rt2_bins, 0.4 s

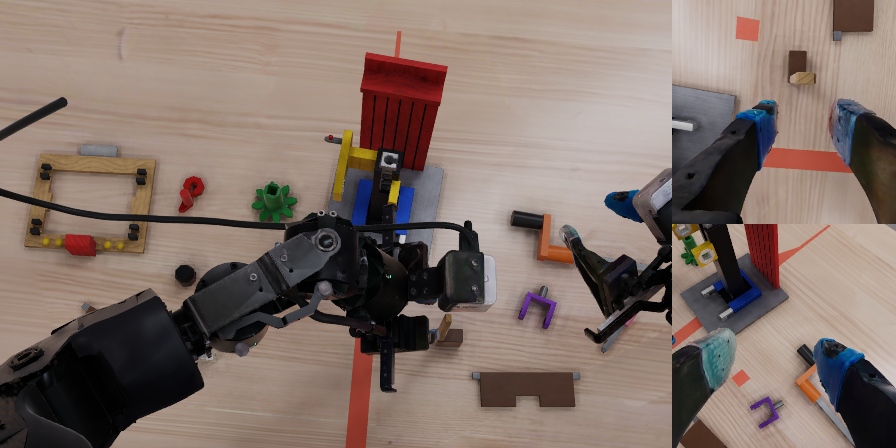R 311 -181 214, 61 59 -53, 70 -72 0, 43. L 246 -60 94, 2 -50 -87, -100 -7 1, 28. Camera 45 9 909, 33 3 -94, 9 -100 0

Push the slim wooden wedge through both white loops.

0 128 128 128 128 128 128 137 129 122 114 128 128 127 182
